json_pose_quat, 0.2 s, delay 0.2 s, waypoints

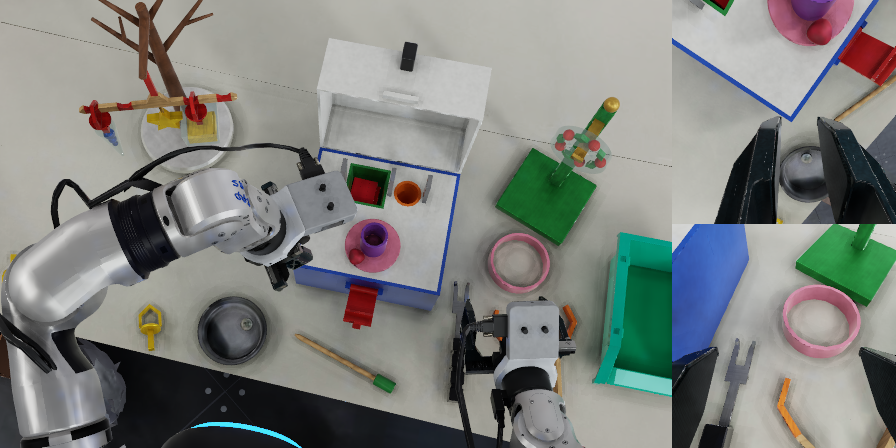R 290 -210 73, 84 18 -52, 21 -98 1, 79. L 296 27 146, 15 -28 -95, -84 -54 2, 20. Camera 74 -52 946, 30 6 -95, 18 -98 0
{"right": {"position": [0.290, -0.210, 0.073], "rotation": [0.046, -0.865, -0.097, -0.490], "gripper": 0.079}, "left": {"position": [0.296, 0.027, 0.146], "rotation": [0.087, 0.867, -0.472, 0.134], "gripper": 0.020}}

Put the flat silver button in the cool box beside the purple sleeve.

{"right": {"position": [0.326, -0.235, 0.055], "rotation": [0.055, -0.895, -0.124, -0.424], "gripper": 0.080}, "left": {"position": [0.263, 0.072, 0.121], "rotation": [0.096, 0.855, -0.487, 0.147]}}
